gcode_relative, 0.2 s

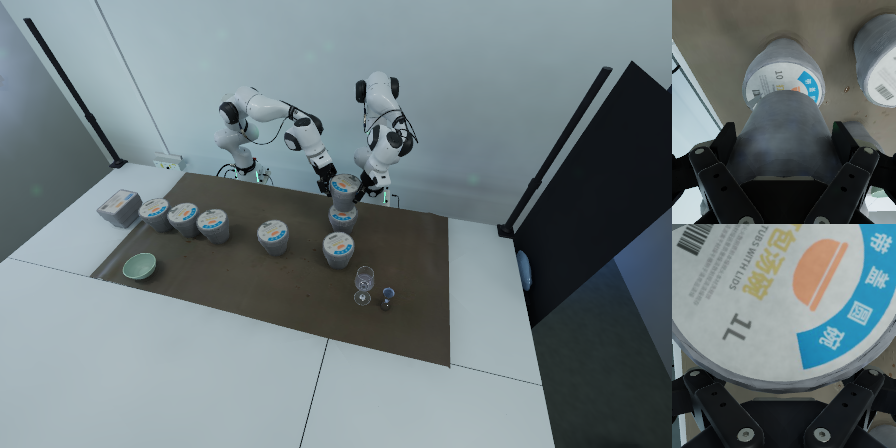R 364 259 258, 3 38 -93, 100 -9 -1, 88. L 374 373 257, -4 -37 -93, 99 -10 -1, 88. Camera 1379 522 1171, -66 -16 -74, -24 97 0

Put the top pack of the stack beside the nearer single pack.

T1 G91 G1 X-0.1 Y0.3 Z0.4
T2 G91 G1 X0.0 Y-0.4 Z0.2
